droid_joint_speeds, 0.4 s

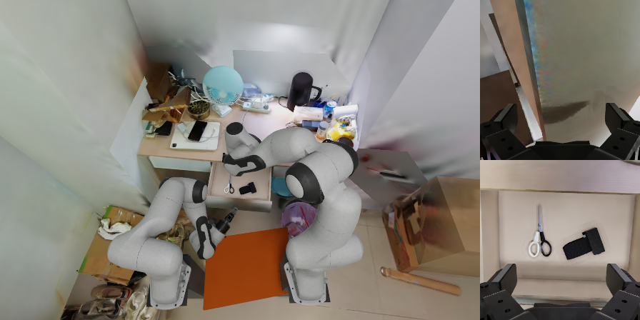R joints 5 15 27 -128 -17 145 5, 478 -9 134, 10 0 -100, -9 -100 -1, 85. L joints -13 96 -6 -113 -136 49 86, 344 4 -129, 67 -64 37, -44 6 90, 85. Camera -191 -37 1215, 54 1 -84, -2 -100 -2

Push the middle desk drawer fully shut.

[-0.02, 0.00, 0.02, 0.00, 0.01, 0.00, -0.01, 0.00, 0.00, 0.00, 0.00, 0.00, 0.00, 0.00, 0.00, 0.00]
